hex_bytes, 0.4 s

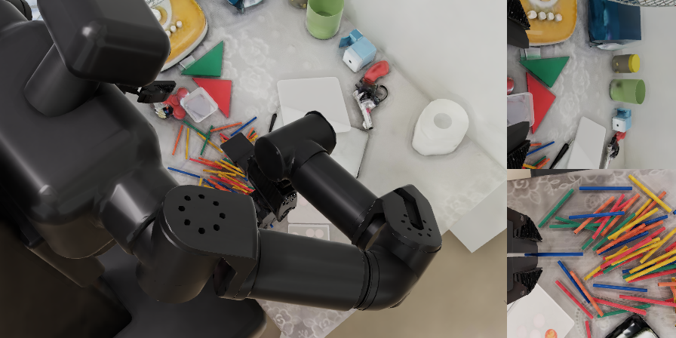R 33 1258 366, 0 100 -1, 81 1 59, 4. L -183 1170 678, 69 58 43, 54 -3 -84, 82. Camera 1307, 0 93 36, 100 0 0

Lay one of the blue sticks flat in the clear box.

68993A7EA8008143D4FFF800800800800800800000
